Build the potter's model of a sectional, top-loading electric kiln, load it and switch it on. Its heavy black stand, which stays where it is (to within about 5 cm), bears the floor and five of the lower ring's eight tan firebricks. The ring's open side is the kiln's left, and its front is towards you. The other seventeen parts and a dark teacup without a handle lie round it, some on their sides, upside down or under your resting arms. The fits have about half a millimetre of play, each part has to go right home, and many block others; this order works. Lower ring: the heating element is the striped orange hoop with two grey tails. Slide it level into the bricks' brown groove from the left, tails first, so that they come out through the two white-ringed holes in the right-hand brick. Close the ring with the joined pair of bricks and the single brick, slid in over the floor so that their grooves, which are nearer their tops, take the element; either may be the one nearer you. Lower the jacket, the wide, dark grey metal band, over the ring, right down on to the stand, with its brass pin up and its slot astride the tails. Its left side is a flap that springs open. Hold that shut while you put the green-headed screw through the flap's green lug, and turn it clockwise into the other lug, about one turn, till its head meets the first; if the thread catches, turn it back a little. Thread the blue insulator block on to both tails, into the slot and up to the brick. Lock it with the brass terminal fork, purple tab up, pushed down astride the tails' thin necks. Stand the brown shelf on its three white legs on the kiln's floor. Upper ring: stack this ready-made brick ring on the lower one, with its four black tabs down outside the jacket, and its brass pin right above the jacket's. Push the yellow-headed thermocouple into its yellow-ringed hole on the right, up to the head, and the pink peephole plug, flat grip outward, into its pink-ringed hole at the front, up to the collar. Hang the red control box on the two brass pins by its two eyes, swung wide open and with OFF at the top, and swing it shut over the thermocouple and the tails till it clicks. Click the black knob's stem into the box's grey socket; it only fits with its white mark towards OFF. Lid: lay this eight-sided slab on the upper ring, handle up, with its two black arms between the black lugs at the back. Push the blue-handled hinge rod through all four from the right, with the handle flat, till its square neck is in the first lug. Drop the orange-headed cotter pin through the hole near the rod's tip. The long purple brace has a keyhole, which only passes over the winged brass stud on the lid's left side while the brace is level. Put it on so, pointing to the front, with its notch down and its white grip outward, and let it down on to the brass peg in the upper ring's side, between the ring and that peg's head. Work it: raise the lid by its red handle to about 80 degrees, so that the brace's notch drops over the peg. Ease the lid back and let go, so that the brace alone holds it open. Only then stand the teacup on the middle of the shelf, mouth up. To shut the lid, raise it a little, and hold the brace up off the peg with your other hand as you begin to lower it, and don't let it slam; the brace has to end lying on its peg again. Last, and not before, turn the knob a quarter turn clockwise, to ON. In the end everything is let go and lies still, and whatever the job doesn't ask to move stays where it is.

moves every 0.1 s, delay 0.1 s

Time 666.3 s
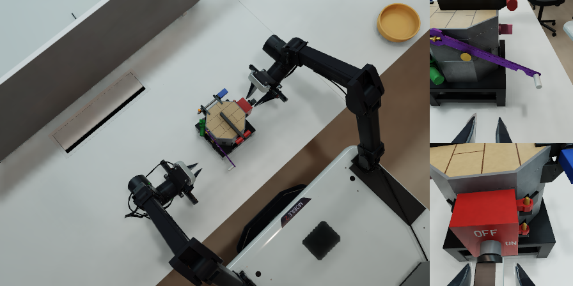C578 R527776344437548439435510575039 L484772291572535560563504422020

R500497497
R501497498
R501498498
R501498498
R510491506
R517485513
R520483515
R513490506
R510492503
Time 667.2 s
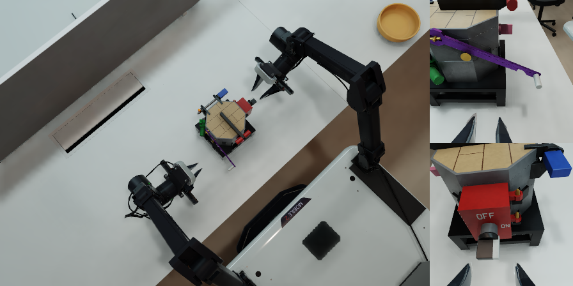C578 R532772350436548440436510576039 L484772291572535560563504422020

R509491504
R510490506
R510492505
R508493502
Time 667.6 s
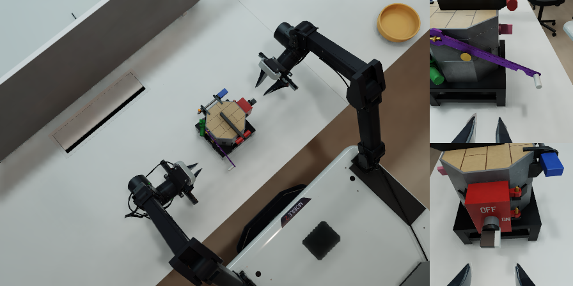C578 R535769352437548439435509575039 L484772291572535560563504422020

R507494501
R506494502
R506494502
R507494502
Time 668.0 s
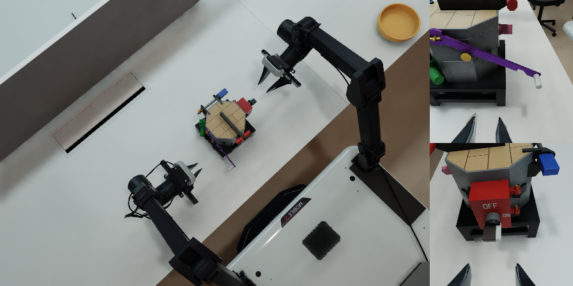C578 R537768354437548439435509575039 L484772291572535560563504422020

R505496500
R503497498
R501498498
R501497498
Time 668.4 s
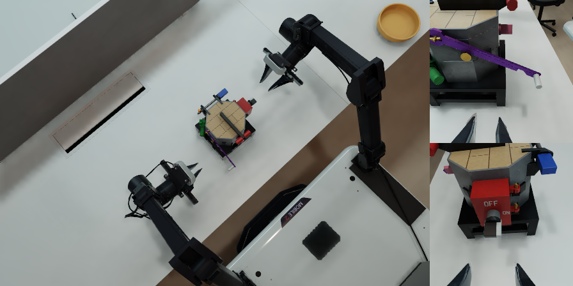C578 R538767355437548439435509575039 L484772291572535560563504422020

R501498497
R501498497
R501498498
R501498498
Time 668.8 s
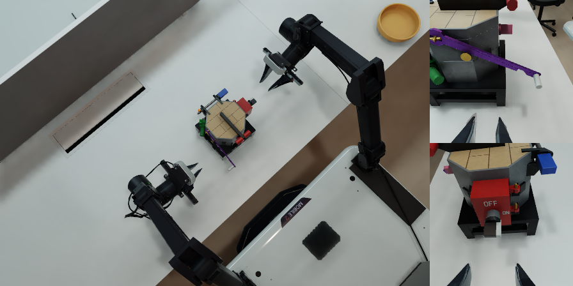C578 R538767355437548439435510575039 L484772291572535560563504422020

R501498497
R501497497
R501498497
R501498498
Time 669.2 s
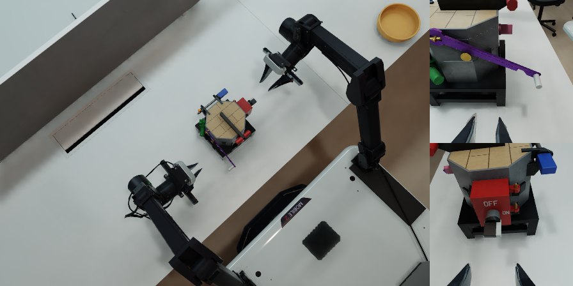C578 R538767355437548439435510575039 L484772291572535560563504422020

R501497498
R501497497
R501498497
R501498497
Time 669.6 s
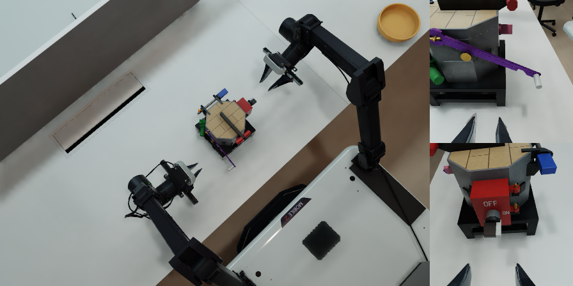C578 R538767355437548439435510575039 L484772291572535560563504422020

R501498498
R501498498
R501497497
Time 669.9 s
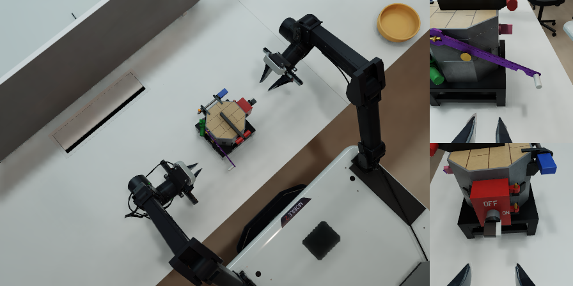C578 R538767355437548439435510575039 L484772291572535560563504422020

R501497497
R501498498
R501498498
R501498497
R501497497
R501497497
R501498497
R501498498
R501498498
R501497497
R501497497
R501498498
R501498498
R501497497
R501497497
R501497497
done
